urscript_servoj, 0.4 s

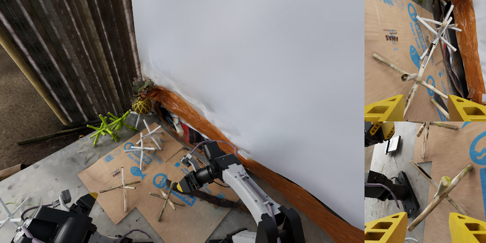R joints 18 79 56 -54 -53 -14, 206 -3 177, -12 81 -57, 57 -42 -71, 39. L joints 80 99 50 -84 65 66, 177 353 131, 84 -43 -32, 11 -45 89, 39. Camera -57 23 887, 64 -4 -77, -3 -100 3
servoj([0.3149, 1.3782, 0.9854, -0.9426, -0.9331, -0.2393]) # right
rq_move(150) # right
servoj([1.3984, 1.7304, 0.8740, -1.4587, 1.1382, 1.1463]) # left
rq_move(148) # left

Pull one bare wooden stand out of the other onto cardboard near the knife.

halt
